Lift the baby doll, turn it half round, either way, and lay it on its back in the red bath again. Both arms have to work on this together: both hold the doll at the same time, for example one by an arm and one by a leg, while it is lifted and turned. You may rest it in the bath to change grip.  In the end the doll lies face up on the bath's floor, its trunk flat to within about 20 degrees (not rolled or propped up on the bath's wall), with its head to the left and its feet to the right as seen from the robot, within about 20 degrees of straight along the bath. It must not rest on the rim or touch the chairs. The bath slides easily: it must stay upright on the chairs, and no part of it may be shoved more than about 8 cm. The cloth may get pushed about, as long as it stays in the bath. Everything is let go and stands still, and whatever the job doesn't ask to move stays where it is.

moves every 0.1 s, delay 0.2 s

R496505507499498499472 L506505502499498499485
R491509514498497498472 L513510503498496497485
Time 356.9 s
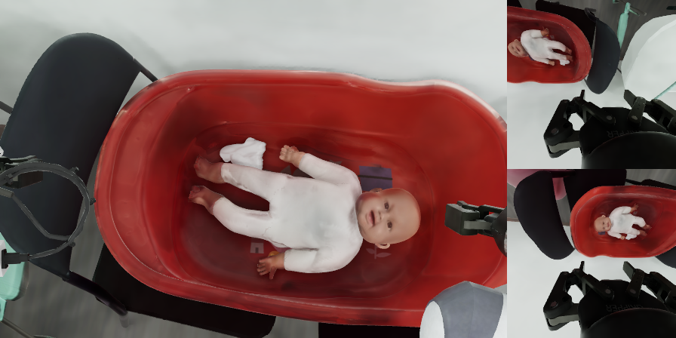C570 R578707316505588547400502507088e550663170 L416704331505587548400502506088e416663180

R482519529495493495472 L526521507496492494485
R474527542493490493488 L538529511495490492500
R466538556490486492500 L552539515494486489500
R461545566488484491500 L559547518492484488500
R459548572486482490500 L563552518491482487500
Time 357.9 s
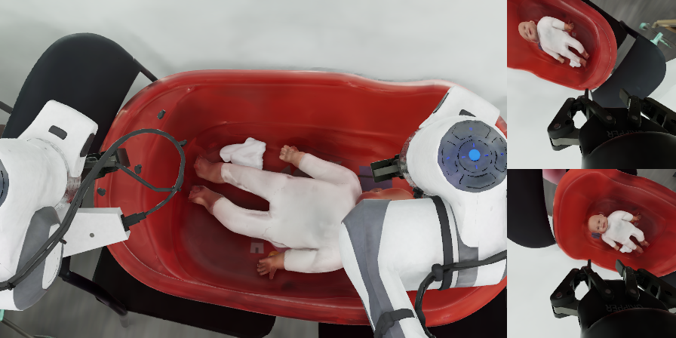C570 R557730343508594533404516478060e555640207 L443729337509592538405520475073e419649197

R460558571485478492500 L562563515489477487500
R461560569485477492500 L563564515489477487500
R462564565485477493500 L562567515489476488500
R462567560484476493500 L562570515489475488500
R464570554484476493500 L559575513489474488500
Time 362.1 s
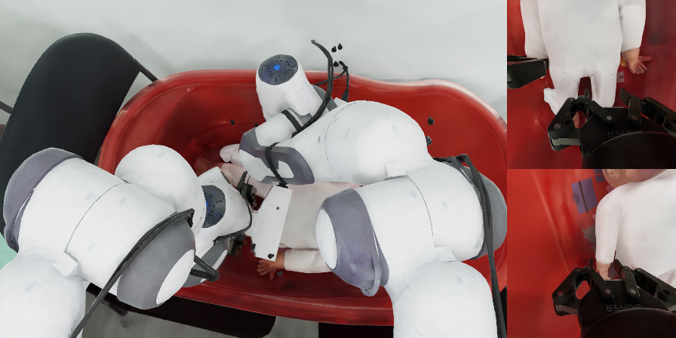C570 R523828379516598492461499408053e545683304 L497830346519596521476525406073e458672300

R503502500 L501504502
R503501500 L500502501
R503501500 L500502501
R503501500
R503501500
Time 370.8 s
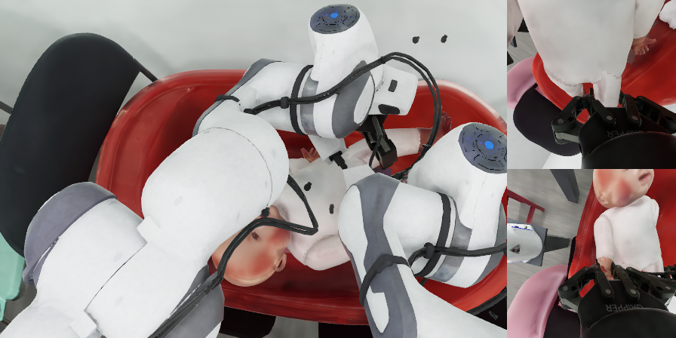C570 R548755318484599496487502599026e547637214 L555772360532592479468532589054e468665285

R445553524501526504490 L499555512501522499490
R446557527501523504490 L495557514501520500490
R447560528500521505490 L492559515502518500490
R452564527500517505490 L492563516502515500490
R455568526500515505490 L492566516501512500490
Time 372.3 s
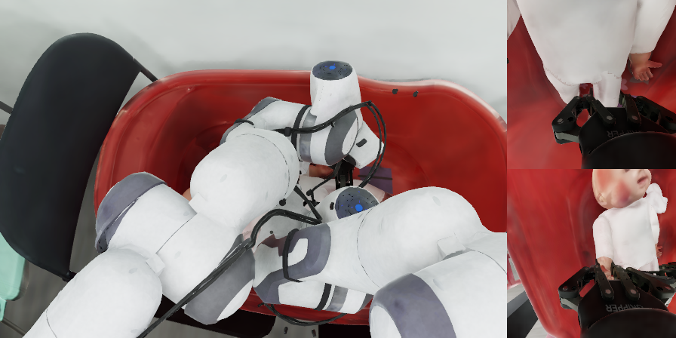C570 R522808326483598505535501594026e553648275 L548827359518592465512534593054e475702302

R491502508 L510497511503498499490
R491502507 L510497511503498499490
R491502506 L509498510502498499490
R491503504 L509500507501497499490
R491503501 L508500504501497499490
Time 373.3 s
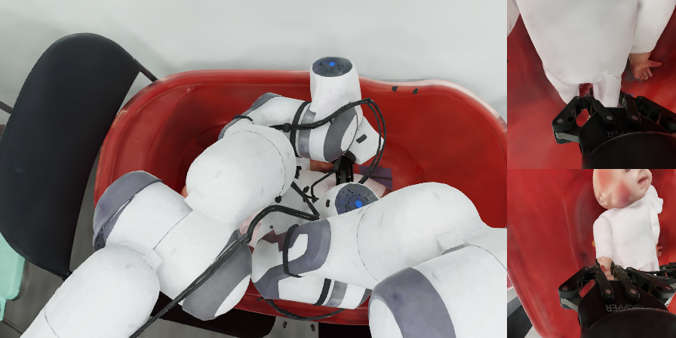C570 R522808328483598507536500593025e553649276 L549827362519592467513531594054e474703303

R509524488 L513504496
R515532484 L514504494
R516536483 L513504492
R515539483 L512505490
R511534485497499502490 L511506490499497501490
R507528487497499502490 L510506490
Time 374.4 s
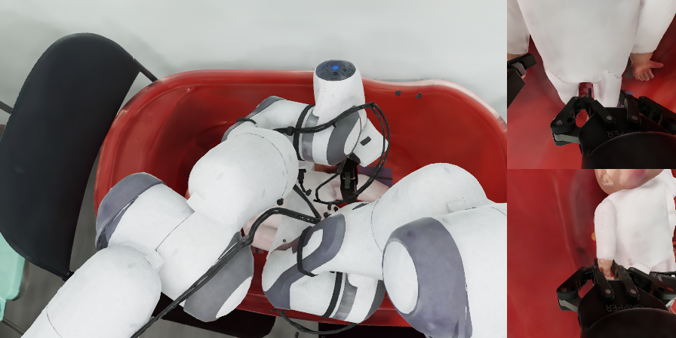C570 R527820326483598508537498593040e558658288 L552828362520593468512530595067e474704303

R501500488 L494503499
R504490488 L489492505
R507480488 L486480509
R514461488 L480461513
R522444487 L474444515
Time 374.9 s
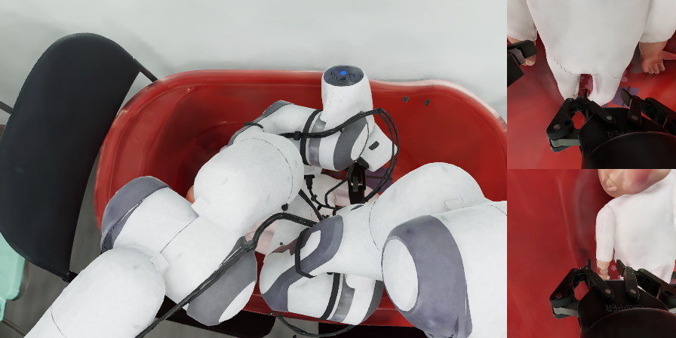C570 R525821325482598508536499593062e559658287 L555828361521592468511530595076e475705302

R532428488 L463427514
R542419489499499497500 L454417510
R552422490499499495500 L442414501
R558430492499499494500 L434416492
R556446493499499494500 L432427484499503501500
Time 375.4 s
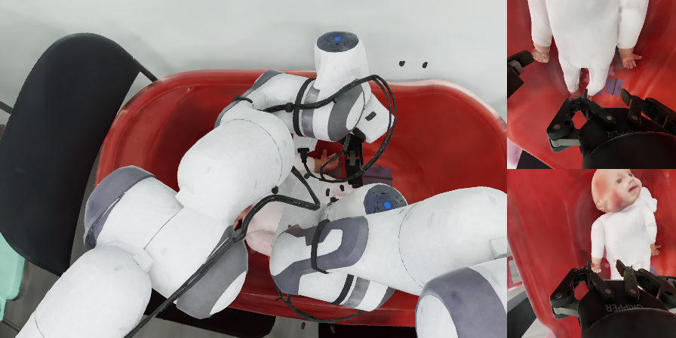C570 R527802328477597508536501593062e561646271 L551809369522593469509530595076e471695302

R549457497499499495500 L433438478499503501500
R537469499499500497500 L440453475499503501500
R529478501 L448465474498504501500
R521487499 L459478478499504501500
R516492497 L468486482499504501500
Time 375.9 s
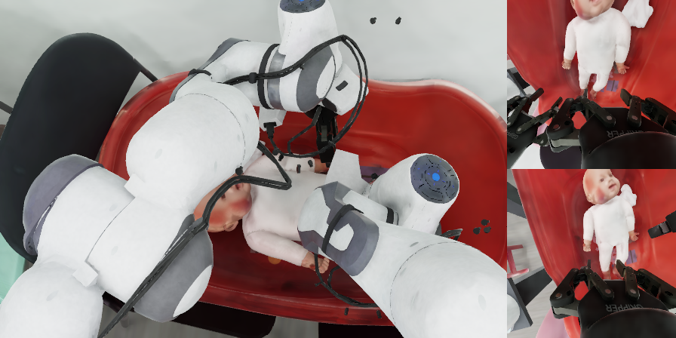C570 R543784331482598507535499594062e549637247 L535785368522593469508530595076e462673297

R512496494 L475493486499503501500
R509497493 L479495489499503501500
R508498492 L481496492500503501500
R508498492 L481496493500503501500
R508498492 L482495493500503500500e489488496
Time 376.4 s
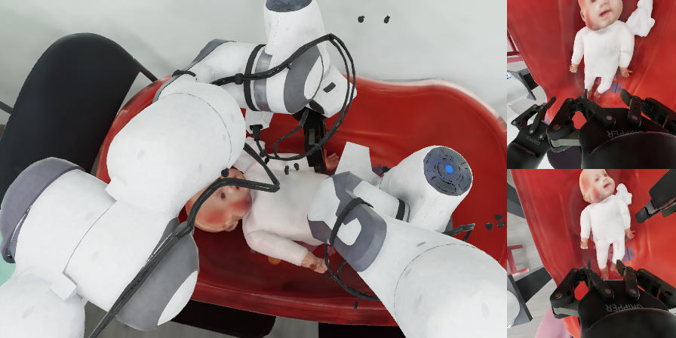C570 R546782333482598508536499593062e548637245 L530782365521592468508531595076e459667294

R508497494 L482495493500503500500e489488496
R506497496 L484495494
R503498497 L488496494
R500499498 L494498494
R499500498 L499501496
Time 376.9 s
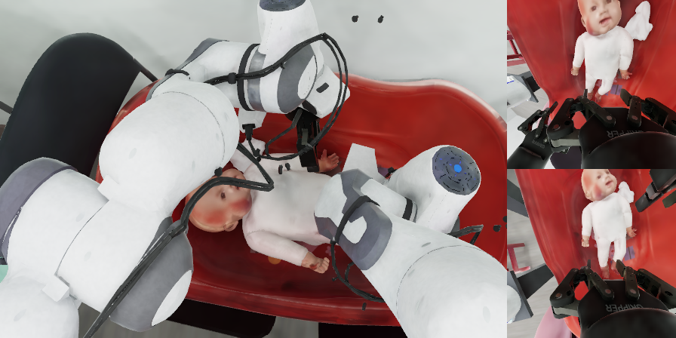C570 R548781331481598506535501594062e548637245 L527781364520592468510531595076e458665294

R499501497 L502502499
R498502498 L503503502
R498502498 L503503504
R498501500 L502503504
R498501500 L501503504
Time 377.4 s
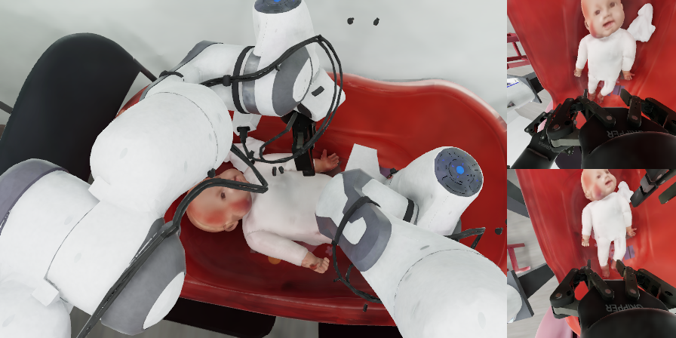C570 R548781331482598506536501593062e547637244 L525780362520592467511532594076e456663293

R498500501 L501503503
R498500501 L501503503
L501503502
L502502502
L502502502
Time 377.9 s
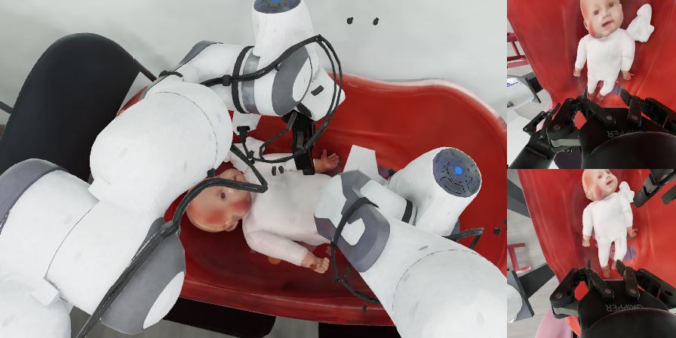C570 R548781330481598506535501594062e547637244 L525780362520592467511531594076e456663293

L502501502
L502500502
L502499501
hold
hold
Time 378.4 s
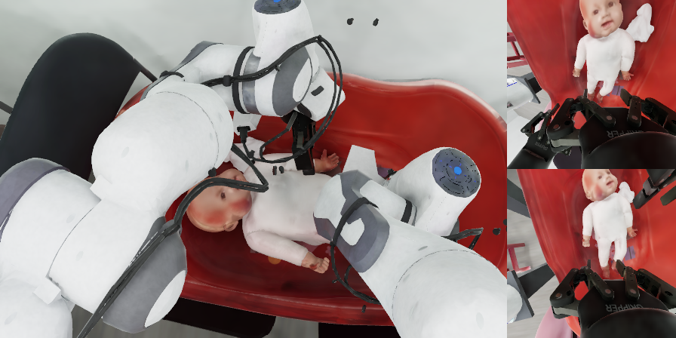C570 R547781331481598506535501594062e547637244 L525781363520592467511531594076e457664293

hold
hold
hold
hold
hold
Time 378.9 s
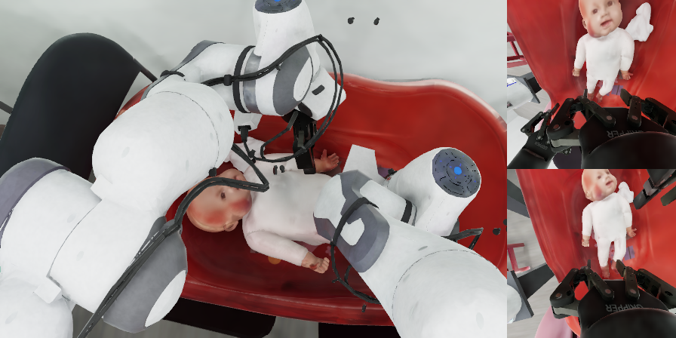C570 R548781331482598506535501594062e547637244 L526781363521592468511531595076e457664293

hold
hold
hold
hold
hold
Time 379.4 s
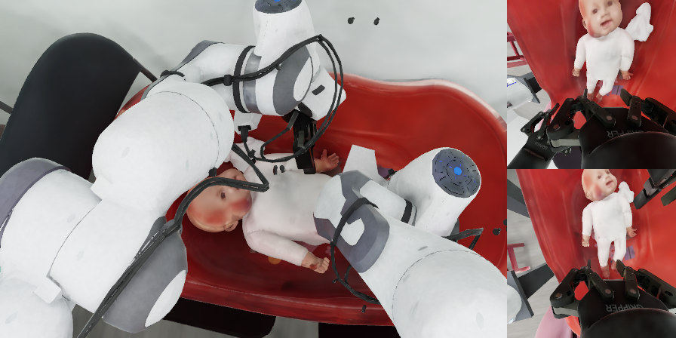C570 R548781331482598506535501594062e547637244 L526781363521592468511531595076e457664293

hold
hold
hold
hold
hold
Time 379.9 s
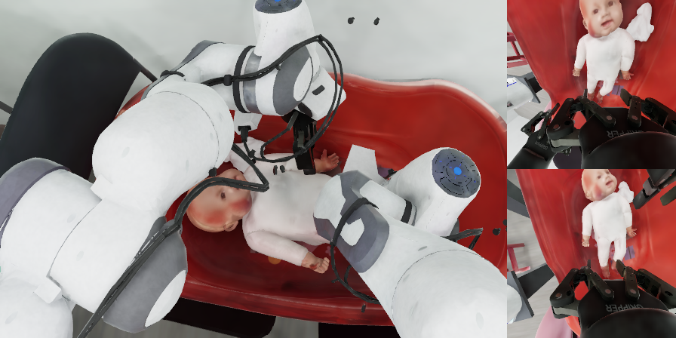C570 R548781331482598506535501594062e547637244 L526781363520592467511531594076e457664293

done
